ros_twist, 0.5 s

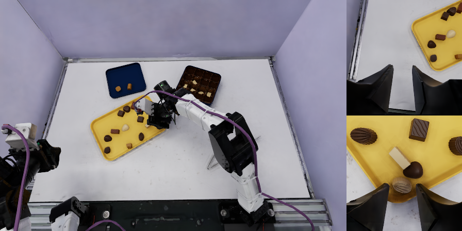R 369 29 32, 0 57 -82, 100 0 1, 45. L 197 358 211, 84 8 -54, 9 -100 0, 30. Camera 25 -43 803, 44 1 -90, -1 -100 -1

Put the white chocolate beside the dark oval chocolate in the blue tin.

right_twist: {linear: {x: 0.000, y: 0.000, z: -0.003}, angular: {x: 0.00, y: 0.00, z: 0.00}}
right_gripper: {position: 0.039}
left_twist: {linear: {x: 0.000, y: 0.000, z: 0.000}, angular: {x: 0.00, y: 0.00, z: 0.00}}
left_gripper: {position: 0.031}
